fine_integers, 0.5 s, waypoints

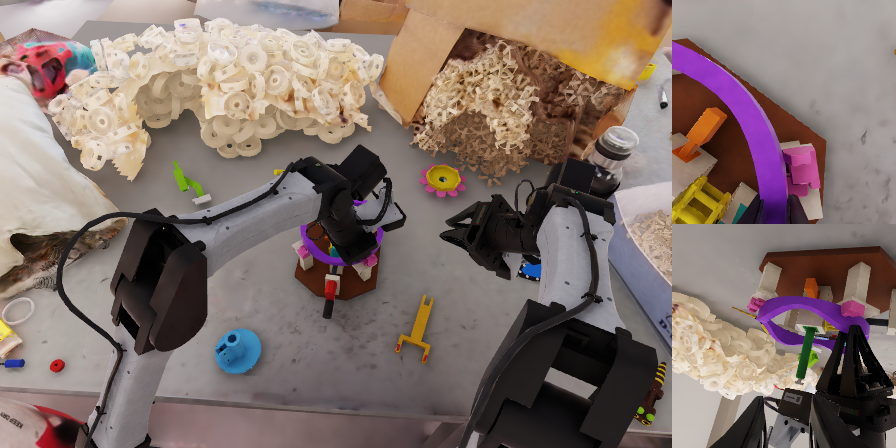R 389 -236 194, 45 63 -64, -89 37 -26, 24. L 392 -87 99, 18 -28 -94, -84 -55 0, 12. Camera -48 -95 761, 60 7 -80, 12 -99 0
38922,-23642,19418,-13761,18228,3205,2381,39249,-8745,9895,25926,-13972,4486,1171

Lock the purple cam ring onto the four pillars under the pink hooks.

38922,-23642,19418,-13759,18235,3214,2415,41730,-10845,11475,26493,-11995,6205,0
